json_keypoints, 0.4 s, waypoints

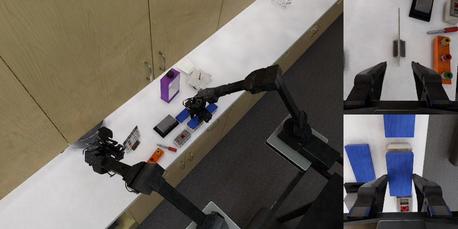R 407 -103 63, -2 -1 -100, -100 -1 2, 43. L 549 287 129, 10 -70 -71, -97 -24 9, 45. Camera 29 487 1264, 35 -37 -86, -71 -70 1
{"right": {"points": [409.5, -101.5, 182.8, 438.8, -102.8, 62.3, 375.8, -103.2, 63.4]}, "left": {"points": [536.4, 370.5, 214.4, 517.2, 279.4, 132.0, 580.5, 294.7, 126.2]}}

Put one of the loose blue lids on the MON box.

{"right": {"points": [409.9, -102.1, 175.2, 433.8, -103.4, 54.6, 380.9, -103.8, 55.8]}, "left": {"points": [536.6, 370.4, 214.4, 517.3, 279.2, 132.1, 580.9, 294.6, 126.2]}}
